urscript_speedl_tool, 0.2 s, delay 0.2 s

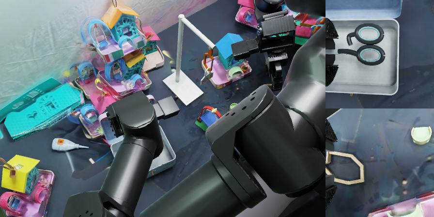R 365 1013 630, 20 97 -12, -7 13 99, 35. L -80 989 386, -1 100 1, 44 1 -90, 7. Camera 1084, 0 89 46, 100 0 0

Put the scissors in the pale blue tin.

speedl(in_tool([-0.002, -0.026, 0.011, -0.01, -0.05, 0.21]), a=5) # right
rq_move(145) # right
speedl(in_tool([0.001, -0.008, 0.004, 0.03, 0.00, -0.01]), a=5) # left
rq_move(255) # left
